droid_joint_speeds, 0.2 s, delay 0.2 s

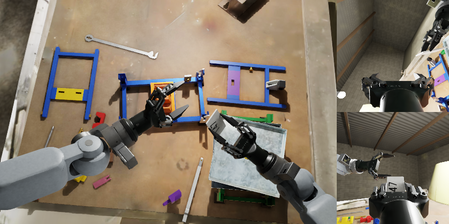R joints -62 34 -10 107 51 29 -24, 431 -59 278, 51 82 25, 85 -52 -1, 53. L joints -17 -16 83 -126 -3 1 -20, 480 35 357, 63 -77 -4, -28 -18 -94, 101. Camera 156 56 1149, 32 3 -95, 8 -100 0

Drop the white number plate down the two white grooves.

[-0.20, 0.47, 0.43, 0.13, -0.46, -0.08, 0.29, 0.88, 0.03, -0.09, 0.00, -0.04, 0.28, 0.17, -0.24, 0.00]
